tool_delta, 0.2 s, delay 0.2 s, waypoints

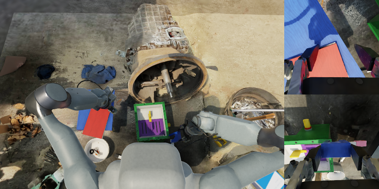R 206 1324 271, -30 95 -5, 11 -2 -99, 52. L -212 1362 451, 8 99 12, 83 0 -55, 70. Camera 1583, -1 93 38, 100 1 0

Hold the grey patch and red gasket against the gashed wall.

R500500500500500500459 L484512459503501512430
